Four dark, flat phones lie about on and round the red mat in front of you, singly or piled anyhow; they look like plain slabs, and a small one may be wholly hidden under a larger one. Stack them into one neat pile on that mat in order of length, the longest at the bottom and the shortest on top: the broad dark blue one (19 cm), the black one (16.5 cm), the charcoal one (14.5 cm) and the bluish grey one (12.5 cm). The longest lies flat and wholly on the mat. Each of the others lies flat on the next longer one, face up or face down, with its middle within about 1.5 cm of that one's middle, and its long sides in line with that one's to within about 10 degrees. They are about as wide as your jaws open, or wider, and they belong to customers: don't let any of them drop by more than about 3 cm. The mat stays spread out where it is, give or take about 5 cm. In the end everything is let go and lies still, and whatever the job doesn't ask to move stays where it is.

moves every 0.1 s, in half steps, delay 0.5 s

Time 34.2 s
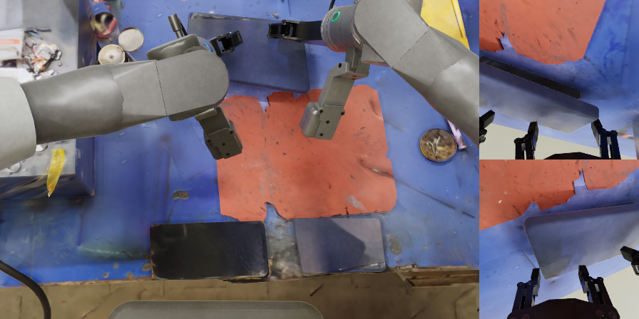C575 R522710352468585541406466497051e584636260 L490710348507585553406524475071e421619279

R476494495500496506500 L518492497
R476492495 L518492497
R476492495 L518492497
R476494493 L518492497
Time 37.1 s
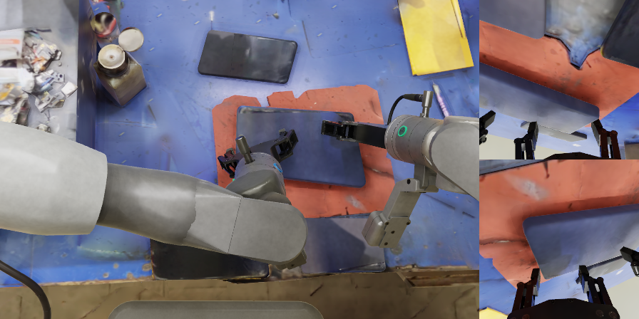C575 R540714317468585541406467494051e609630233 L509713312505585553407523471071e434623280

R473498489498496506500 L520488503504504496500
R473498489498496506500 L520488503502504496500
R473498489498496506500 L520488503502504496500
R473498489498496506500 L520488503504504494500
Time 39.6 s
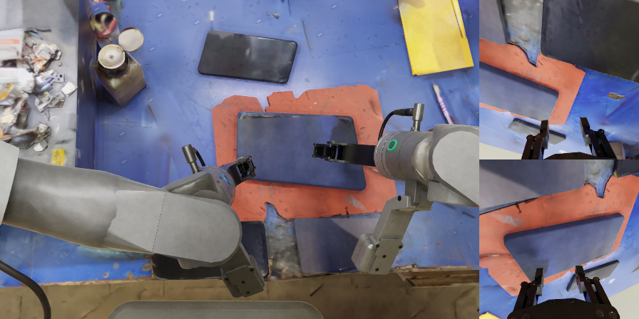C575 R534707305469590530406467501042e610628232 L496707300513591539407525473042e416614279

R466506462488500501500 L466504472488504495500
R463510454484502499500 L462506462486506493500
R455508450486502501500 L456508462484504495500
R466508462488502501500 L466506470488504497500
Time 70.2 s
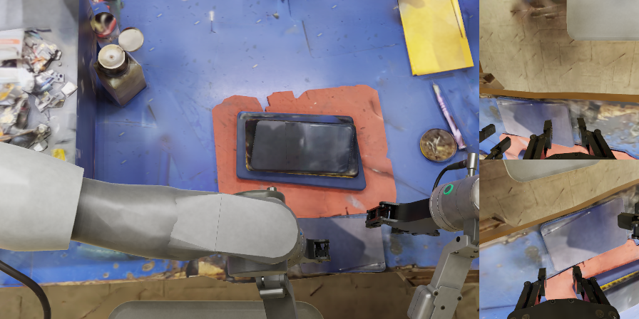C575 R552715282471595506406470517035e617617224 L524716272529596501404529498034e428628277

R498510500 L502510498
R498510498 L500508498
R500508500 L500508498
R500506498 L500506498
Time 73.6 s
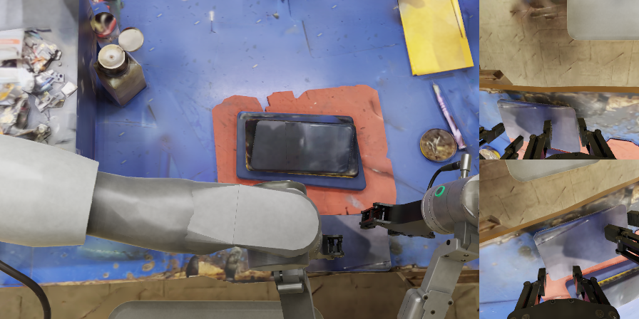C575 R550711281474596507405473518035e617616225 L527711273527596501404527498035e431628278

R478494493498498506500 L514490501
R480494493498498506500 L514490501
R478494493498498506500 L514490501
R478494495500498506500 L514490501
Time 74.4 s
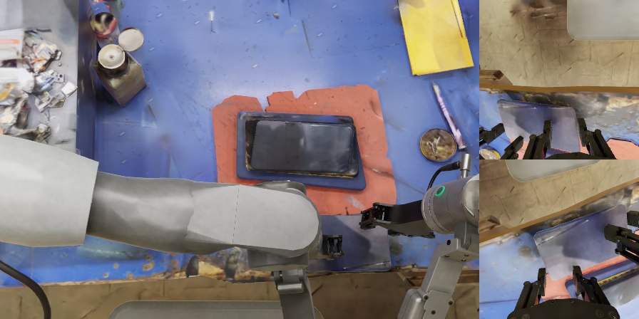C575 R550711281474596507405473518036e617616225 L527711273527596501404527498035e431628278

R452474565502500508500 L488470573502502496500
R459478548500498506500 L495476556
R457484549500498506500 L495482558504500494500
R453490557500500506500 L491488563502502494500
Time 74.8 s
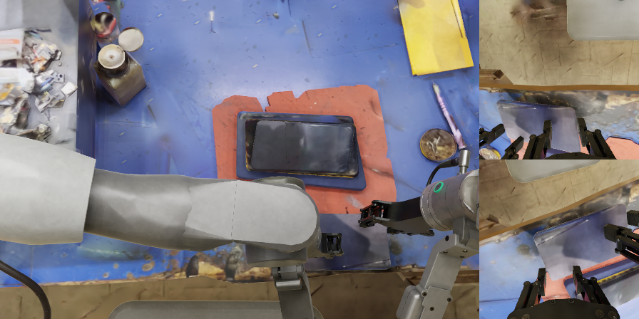C575 R549710283474596506405473518036e617617226 L526710274527596500404527498035e430627278

R455492549500500508500 L495488556e492478506
R458490544500498508500 L499488552502500494500e496480506
R458492542498498506500 L499490548502502494500
R456490539498498508500 L499490546
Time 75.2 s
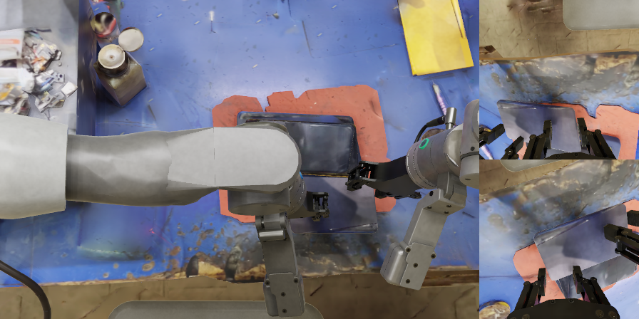C575 R545706294474596507406473519036e613622234 L522707286527596500404527499035e426623279

R460492530500498508500 L502490536
R469492514500498506500 L511488519502500494500
R470496510500498506500 L513492515502500494500
R471498512500498506500 L513494515502500494500
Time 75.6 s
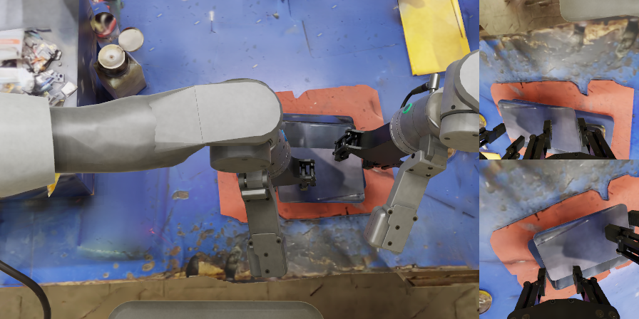C575 R541706305474596507406473520036e608626241 L518706297527596500404527501035e424620280

R469500512500498506500 L511494515500500494500
R470498510498498508500 L513494511500502494500
R470498508498496508500 L515494511500502494500
R472496508500498506500 L515494509502502494500
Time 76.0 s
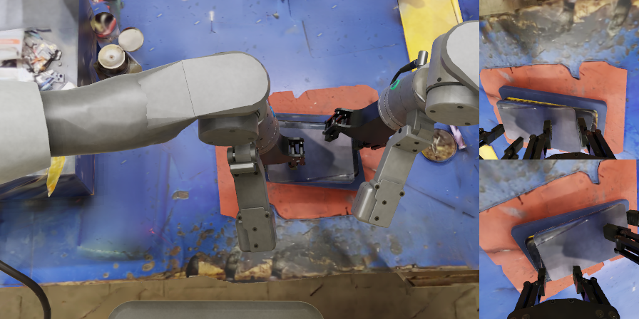C575 R538706310474596507406473521036e604627246 L515707303527596500404527500035e424619280

R472500502500498506500 L516498503502500494500
R474504497500496506500e496496508 L518502497500500494500
R474502495500496508500e498494508 L518500497
R476496497500498506500 L520496497500502494500
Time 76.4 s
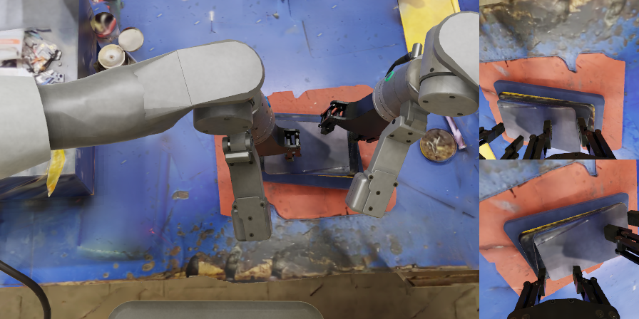C575 R537707313474596507406473521036e602628248 L514707306527596500404527500035e424619280

R478494497500498506500 L522492495500502494500
R478494495498498506500 L522492493500502494500
R478494495498498506500 L522492493500502494500
R476492495500496506500 L520492493500502494500
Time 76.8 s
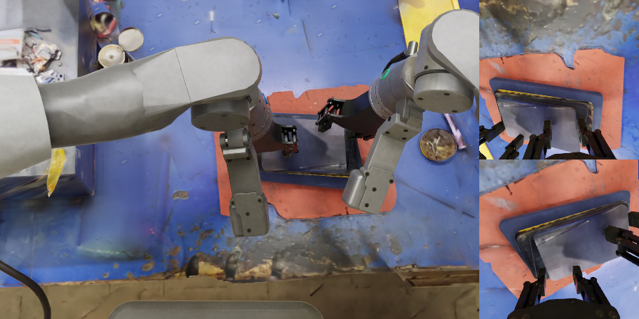C575 R536708314474596507406473521036e601628249 L513709307526596501404526500035e424619280

R476492495500496506500 L520492493500502494500
R476492495500496508500 L520492493500502494500
R476492495500498508500 L520492493500502494500
R476482499500492506500 L520480493500496494500
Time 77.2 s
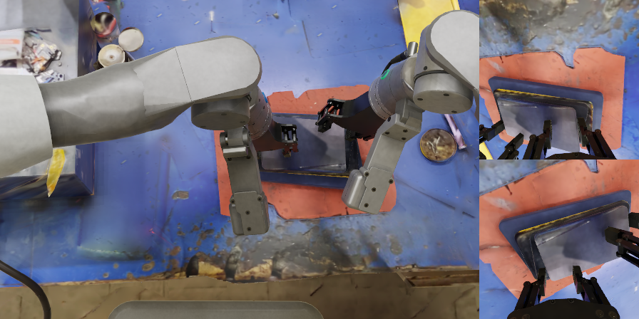C575 R537709314474596507406473522036e601628250 L514709308527596501404527500035e424619280

R474470503500484506500 L520468495500490494500
R472480506500484508500 L518478497502488494500
R472496506500486508500 L518494499502490494500
R472504502498488506500 L518502495500492494500
R474504501498488506500 L518502497500492494500
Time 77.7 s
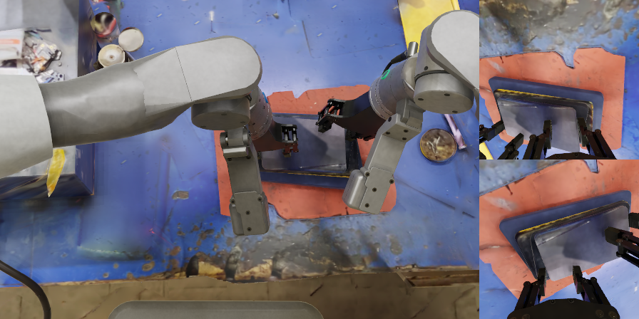C575 R537708314474596507406473521036e601628250 L514709307527596501404527500035e424619280

R476500499500492506500 L518498497500496494500
R478502497500496506500 L520498497
R478504495498498506500 L518502497
R478502493498498506500 L518500497
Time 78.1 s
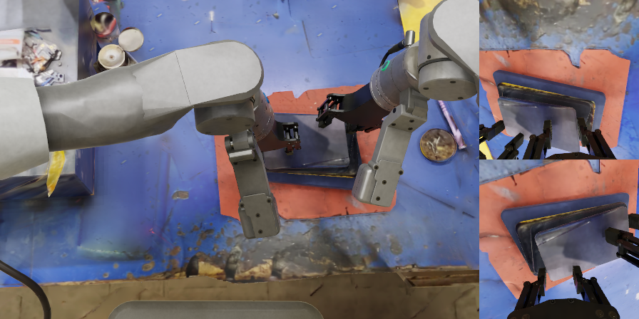C575 R536707316473596505405473512036e600627252 L514707307527596503404527492035e423619280

R476498493498498506500 L518496495
R476498493498496506500 L518494497
R476498493498496506500 L516494497
R475498491498498506500 L518492497
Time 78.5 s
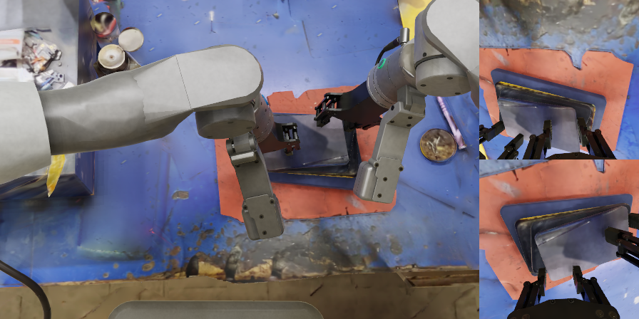C575 R536708317473596504404473509036e599628253 L514709307527596504405527489035e423620280

R475496491500498506500 L518492495
R475496491500498506500 L518492495
R477498491498496508500 L518492497
R477498491498496508500 L518492497
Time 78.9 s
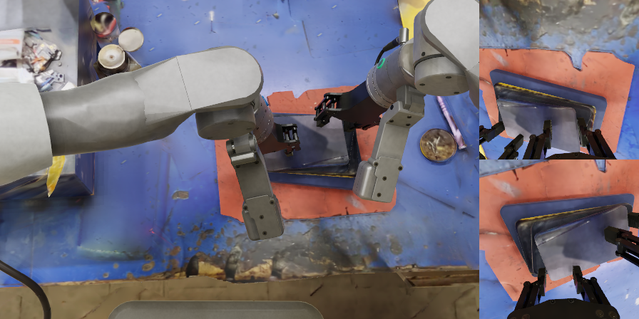C575 R536709317473596504404473509036e598628253 L514709307527596504405527488035e424621279

R477498491498498506500 L518492495
R477498491498498506500 L518492495
R477498489498498506500 L518492495
R477498489498498506500 L518492495
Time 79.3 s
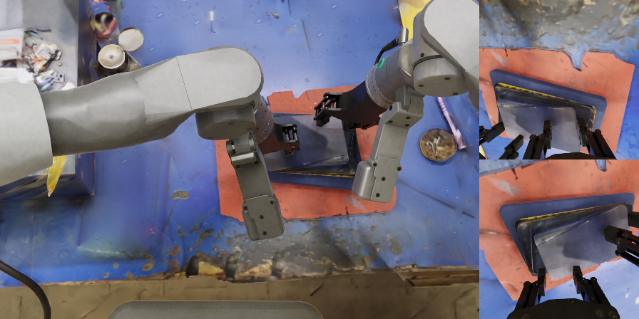C575 R536709317474596505404473509036e598628253 L514709307527596504405527488035e424621279

R477494487498500506500 L518488495
R477490487498502506500 L518486495502506496500
R479490483498506506500 L516486495502512496500
R481492481498510506500 L516488495502516496500
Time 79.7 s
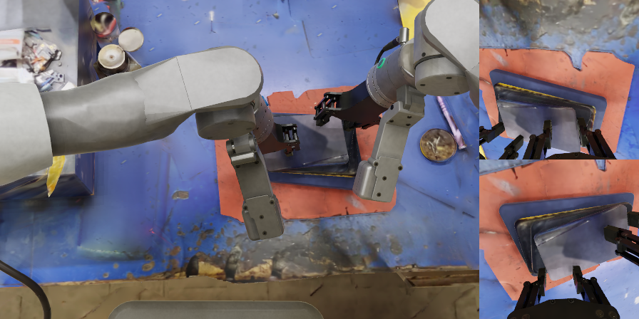C575 R536709317473596505404473509036e598628253 L514709307527596504405527488035e424621280

R481494479498512508500 L516490495500516494500
R479494485498506508500 L518492497500510494500
R479496487498502506500 L518494497502506496500
R479498489500504506500 L518496497502506496500
R477498489500502506500 L518496497500506494500
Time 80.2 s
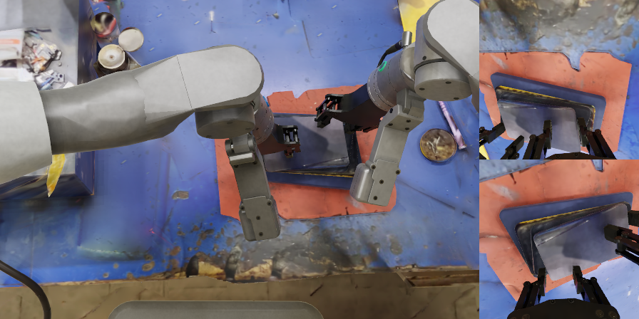C575 R536708316474596506405473514036e599628252 L514709307527596502404527493035e424620280

R477498491500498506500 L518496497500502494500
R478498493498496506500 L518494497
R478498493498496506500 L518494495
R478498493498498506500 L518494495
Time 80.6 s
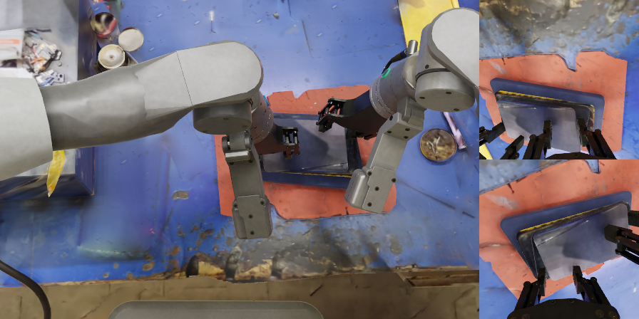C575 R537709314474596507406473520036e601628250 L514709307527596501404527499035e424619280

R478498493498498506500 L518494495
R478498493498498506500 L518494495
R478498493500498506500 L518494495
R478498493500498506500 L518494495
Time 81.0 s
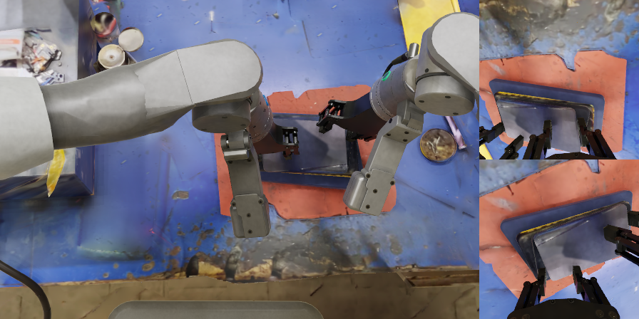C575 R537709314474596508406473521036e601628249 L514709307527596500404527500035e424619280

R477498491498498506500 L518494495
R477498491498498506500 L518492495
R477498491498498506500 L518492495
R492498496500498504500 L506496496502500496500
R506496500502498500500 L492498498502498498500
R512496499 L484496499
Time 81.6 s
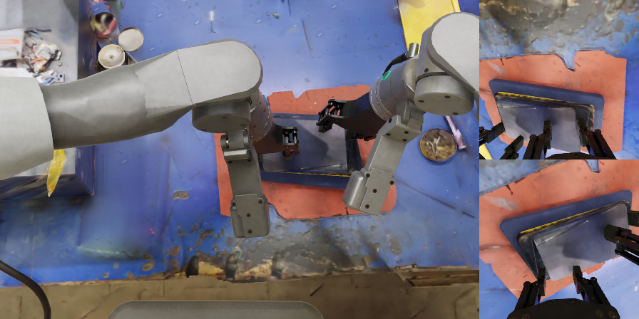C575 R537709314474596508406473521036e601628249 L514709307527596500404527500035e424619280

R518494501 L480494499
R514484503 L486484499
R508474504 L492476498
R512446505 L488448499
R520422507 L482424497
R543408520 L460410492
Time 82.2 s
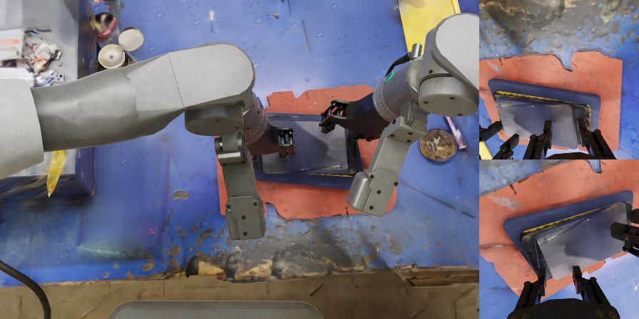C575 R538708314474596508406473520035e602627249 L512709307528596501404528500034e422619280

R561410525 L439410483
R574426528 L429426482
R576440528 L431440482
R547466517e514466495 L459468488
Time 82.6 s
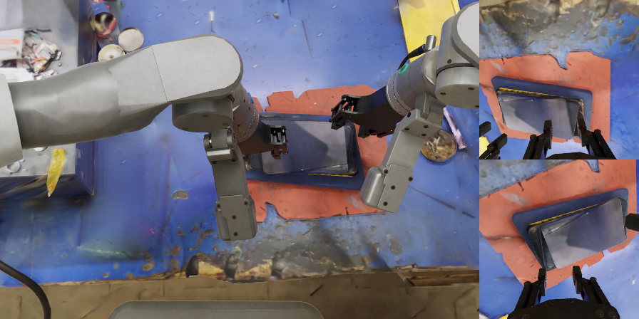C575 R541701314474596507406473521035e604624248 L509702305527596500404527500034e417615279

R517486509e506478500 L488488497e488482495
Le500488502
hold
hold
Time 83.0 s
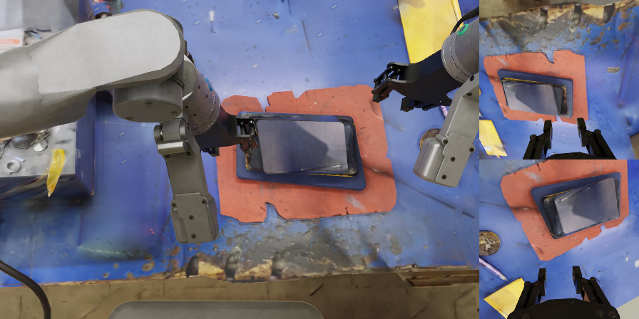C575 R552686318473596508406472520035e609617246 L497686302528596501404528499034e405607276

hold
hold
hold
hold
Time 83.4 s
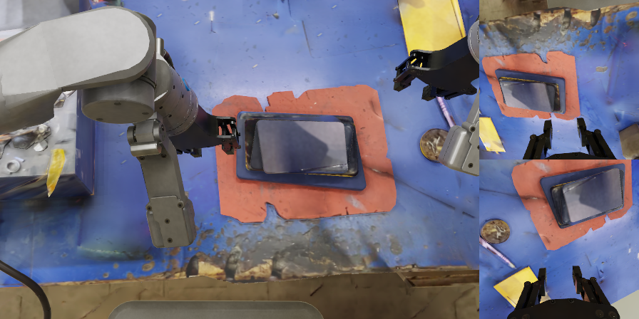C575 R556683319474596508406473520035e610613246 L494683301528596501404528500034e400604274

hold
hold
hold
hold
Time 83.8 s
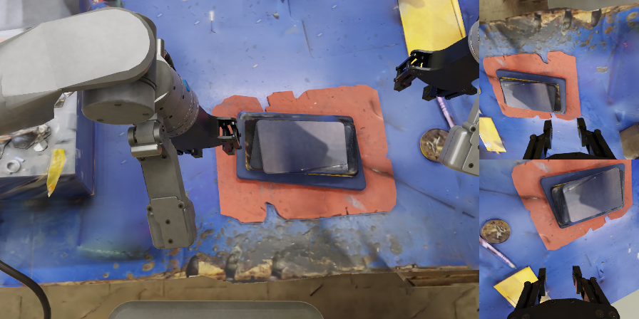C575 R556683319474596508406473520035e610613246 L494683301528596501404528500034e400604274

hold
hold
hold
hold
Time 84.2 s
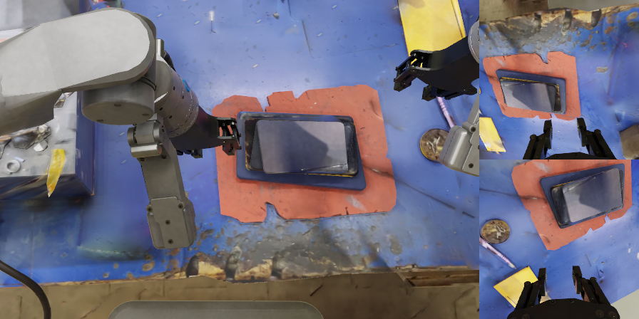C575 R556683319474596508406472520035e610613246 L494683301528596501404528500034e400604274

hold
hold
hold
hold
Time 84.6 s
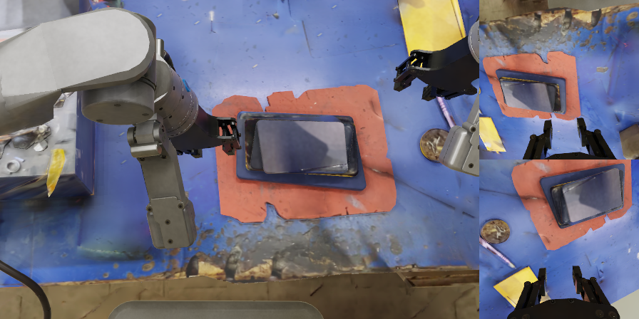C575 R556683319474596508406472520035e610613246 L494683301528596501404528500034e400604274

done
